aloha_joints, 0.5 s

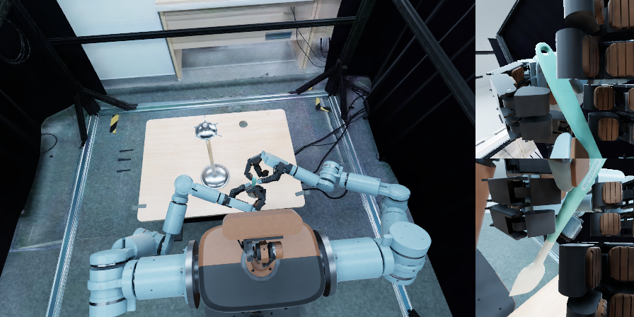R joints 152 -62 -1 85 -117 -28 55, 329 -27 306, -67 57 -47, -69 -72 11, 18, tips -69 -80 101, -72 -108 109, -50 -117 107, -14 -82 62, 5 -92 53. L joints -110 -96 -70 96 -72 -96 -7, 324 -40 271, 88 -44 19, -45 -89 -1, 13, tips -72 84 99, -69 108 104, -44 112 100, -12 83 62, 8 92 53. Camera -108 49 1238, 50 -3 -87, -8 -100 -2
[-1.918, -1.680, -1.217, 1.683, -1.251, -1.677, -0.120, 0.09, -0.072, 0.084, 0.099, -0.069, 0.108, 0.104, -0.044, 0.112, 0.100, -0.012, 0.083, 0.062, 0.008, 0.092, 0.053, 2.646, -1.082, -0.018, 1.475, -2.049, -0.492, 0.956, 0.13, -0.069, -0.080, 0.101, -0.072, -0.108, 0.109, -0.050, -0.117, 0.107, -0.014, -0.082, 0.062, 0.005, -0.092, 0.053]

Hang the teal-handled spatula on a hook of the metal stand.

[-1.918, -1.680, -1.217, 1.683, -1.251, -1.677, -0.119, 0.06, -0.072, 0.084, 0.099, -0.069, 0.108, 0.104, -0.044, 0.112, 0.100, -0.012, 0.082, 0.061, 0.008, 0.092, 0.053, 2.703, -1.066, -0.031, 1.462, -2.066, -0.491, 1.030, 0.17, -0.072, -0.078, 0.103, -0.072, -0.108, 0.109, -0.051, -0.121, 0.109, -0.014, -0.082, 0.062, 0.005, -0.092, 0.053]
